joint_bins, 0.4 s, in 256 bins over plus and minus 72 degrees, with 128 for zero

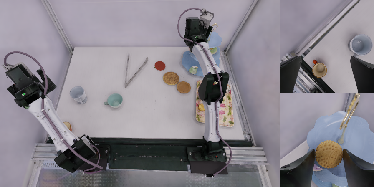R joints 11 134 134 -27 50 19, 617 -313 255, 71 -64 -29, -66 -75 3, 46. L joints 42 61 78 -56 -4 -3, 198 497 302, 53 57 -63, 73 -69 -1, 86. Camera -178 14 941, 50 3 -86, 3 -100 -2

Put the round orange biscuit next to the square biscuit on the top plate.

128 128 128 128 128 128 68 128 128 128 128 128 128 255
